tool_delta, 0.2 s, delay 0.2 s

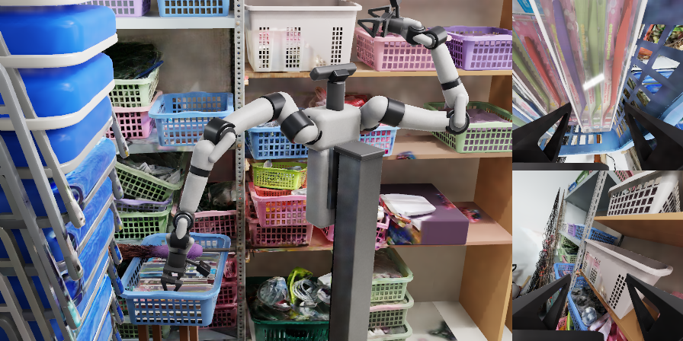R 380 147 1948, -85 -20 48, 52 -31 79, 89. L -268 945 1490, -20 98 -7, 0 -7 -100, 84. Base. Camera 1061, 0 34 94, 100 0 0

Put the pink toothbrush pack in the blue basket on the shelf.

R500500500500500500500 L503496513501500500471 B500500500
